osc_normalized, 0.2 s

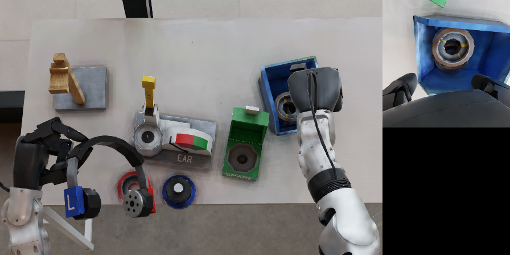R 428 -231 74, 12 -15 -98, 96 27 8, 70, tips -29 44 129, -31 126 127, -56 47 56. L 307 154 223, 19 -97 14, 89 23 40, 9, tips 9 70 123, 6 82 127, 44 34 51. Camera 39 1 1029, 34 -1 -94, -3 -100 0

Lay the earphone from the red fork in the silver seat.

[-0.053, 0.050, 0.124, 0.061, 0.023, -0.003, -0.61, 0.000, 0.000, 0.000, 0.000, 0.000, 0.000, 0.000, 0.000, 0.000, 0.000, 0.000, 0.000, 0.000, 0.000, 0.000, 1.00, 0.000, 0.000, 0.000, 0.000, 0.000, 0.000, 0.000, 0.000, 0.000]
